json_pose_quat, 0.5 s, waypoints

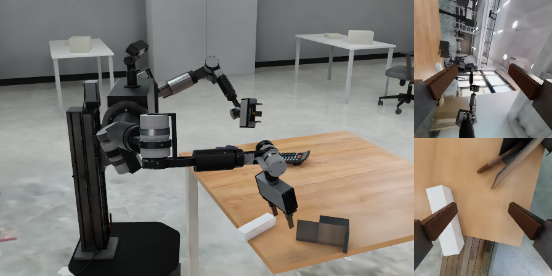R 631 -628 89, 28 21 -94, 48 -87 -6, 74. L 641 45 254, 31 -90 29, 8 33 94, 74. Base. Head -14 36. Camera 334 -1923 851, 3 94 -34, 100 -3 0
{"right": {"position": [0.631, -0.628, 0.089], "rotation": [0.070, -0.954, -0.241, -0.164], "gripper": 0.074}, "left": {"position": [0.641, 0.045, 0.254], "rotation": [0.801, 0.575, 0.151, 0.061], "gripper": 0.074}, "base": [0.000, 0.000, 0.000], "head": [-0.244, 0.627]}

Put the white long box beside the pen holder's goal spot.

{"right": {"position": [0.546, -0.565, 0.083], "rotation": [0.089, -0.904, -0.340, -0.242]}, "left": {"position": [0.642, 0.045, 0.254]}, "base": [0.000, 0.000, -0.001], "head": [-0.242, 0.626]}
